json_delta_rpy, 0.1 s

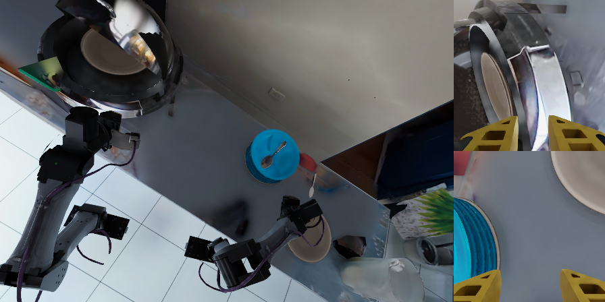R 247 -476 142, 47 -33 -82, -88 -23 -42, 40. L 293 234 310, 83 -5 -56, -56 2 -83, 18. Camera -4 0 988, 42 -17 -89, 23 -93 28

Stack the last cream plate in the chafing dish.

{"right": {"position": {"x": -5.3, "y": -1.9, "z": -0.9}, "rotation": {"roll": 0.2, "pitch": -0.6, "yaw": -1.4}}, "left": {"position": {"x": -5.9, "y": -6.0, "z": 0.1}, "rotation": {"roll": -0.1, "pitch": -0.7, "yaw": -1.3}, "grip": 0.19}}
